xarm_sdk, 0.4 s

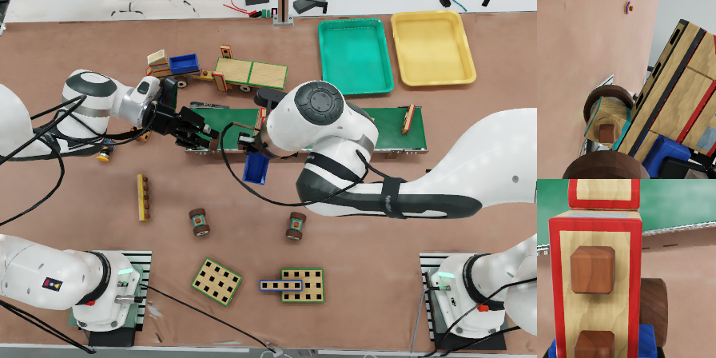R 285 59 298, 19 31 -93, -10 -94 -34, 53. L 328 181 281, -30 -91 -28, 15 -34 93, 52. Camera -22 4 1024, 31 4 -95, 1 -100 -4
right.set_servo_cartesian([285.1, 59.4, 297.7, -160.1, -8.1, -9.3])
right.set_gripper_position(503)
left.set_servo_cartesian([327.9, 180.9, 281.3, 107.0, 13.6, -14.4])
left.set_gripper_position(495)

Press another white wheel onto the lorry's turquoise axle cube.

right.set_servo_cartesian([285.4, 61.0, 298.4, -160.0, -8.1, -9.4])
right.set_gripper_position(117)
left.set_servo_cartesian([325.0, 175.7, 279.3, 106.9, 15.5, -13.9])
left.set_gripper_position(115)
